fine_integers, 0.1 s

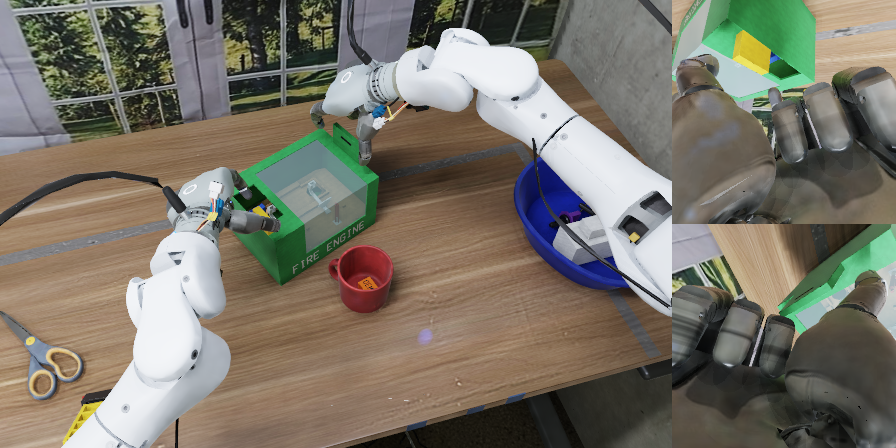R 714 -157 168, 21 -23 -95, -90 -43 -9, 89, tips -71 -112 233, -68 -219 233, -23 -142 136, -2 -144 133, 17 -151 126. L 595 24 174, 16 -38 -91, 92 40 -1, 59, tips -85 129 221, -85 200 222, -45 148 126, -24 150 123, -4 157 116. Camera 39 67 852, 59 -17 -79, -28 -96 0
71392,-15721,16796,25486,-16213,4666,8931,-7079,-11154,23256,-6793,-21856,23340,-2309,-14249,13628,-211,-14403,13297,1723,-15071,12558,59450,2382,17433,15125,23168,-3352,5938,-8464,12863,22106,-8537,19952,22210,-4496,14818,12579,-2387,15015,12331,-444,15713,11596

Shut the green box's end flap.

71235,-15712,19435,25332,-16355,4812,9184,-7076,-11166,23259,-6790,-21847,23343,-2312,-14254,13622,-211,-14404,13295,1723,-15072,12558,59484,3596,20424,15026,23069,-3199,6243,-8463,12865,22106,-8525,19922,22211,-4496,14818,12578,-2393,15028,12310,-444,15713,11595
